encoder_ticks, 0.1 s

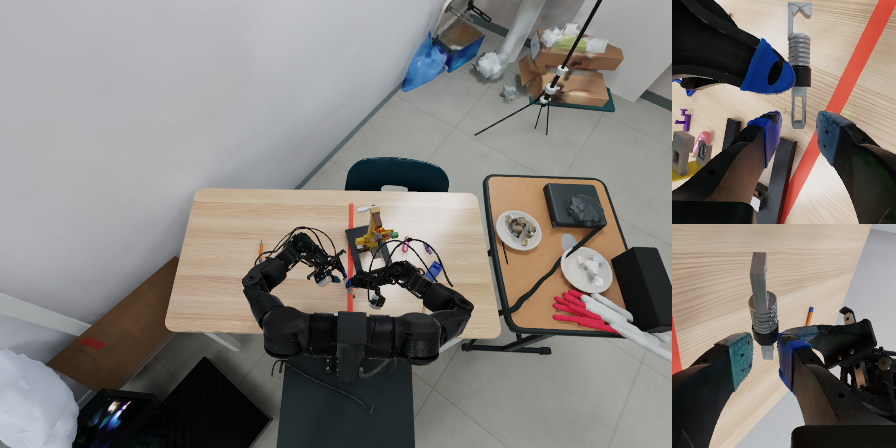R joints 36 40 -69 82 -72 -3 46, 230 -1 124, -6 80 -60, -17 58 80, 15. L joints -49 -31 71 61 59 -27 -71, 249 25 128, -33 -69 -64, -39 72 -57, 22. Camera -160 24 1328, 46 2 -89, 4 -100 0
2454,2501,1264,2984,1223,2009,2576,15,1485,1693,2858,2747,2716,1743,1238,22

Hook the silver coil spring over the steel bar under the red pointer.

2451,2504,1268,2978,1237,2003,2577,0,1472,1634,2822,2769,2669,1733,1216,23
